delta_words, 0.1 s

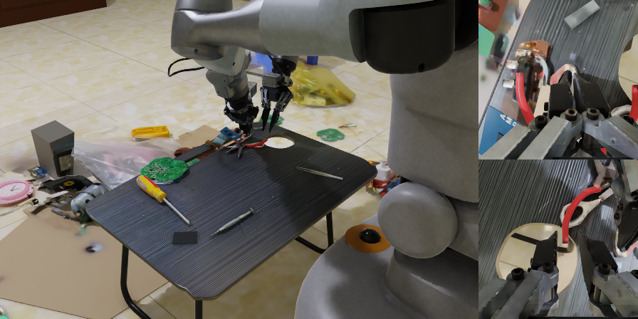R 77 617 1240, -26 82 -51, -89 0 45, 17. L 25 644 1265, 18 88 45, 92 0 -38, 5. Camera 658, 0 50 87, 100 0 0

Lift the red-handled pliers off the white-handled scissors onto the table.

R left 2 up 1 near 2 tipaway 0 close 1 L left 2 down 5 near 4 tipnear 1 open 1
